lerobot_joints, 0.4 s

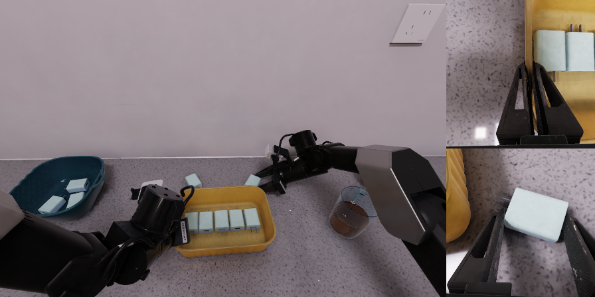R joints 13 156 -130 25 52 -49, 522 -79 22, 12 83 -54, 98 -19 -7, 52. L joints -37 111 -41 -27 24 -33, 360 143 64, 68 -7 -73, 7 -98 16, 7. Camera 120 31 489, 77 -1 -64, -1 -100 0
{"right_j1.pos": 12.8, "right_j2.pos": 156.3, "right_j3.pos": -129.6, "right_j4.pos": 25.2, "right_j5.pos": 51.6, "right_j6.pos": -49.3, "right_grip.pos": 55, "left_j1.pos": -36.5, "left_j2.pos": 111.3, "left_j3.pos": -40.9, "left_j4.pos": -26.6, "left_j5.pos": 23.7, "left_j6.pos": -32.7, "left_grip.pos": 7}

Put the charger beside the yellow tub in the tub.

{"right_j1.pos": 11.3, "right_j2.pos": 155.9, "right_j3.pos": -129.1, "right_j4.pos": 26.0, "right_j5.pos": 51.9, "right_j6.pos": -50.5, "right_grip.pos": 45, "left_j1.pos": -36.5, "left_j2.pos": 111.3, "left_j3.pos": -40.9, "left_j4.pos": -26.6, "left_j5.pos": 23.7, "left_j6.pos": -32.7, "left_grip.pos": 2}
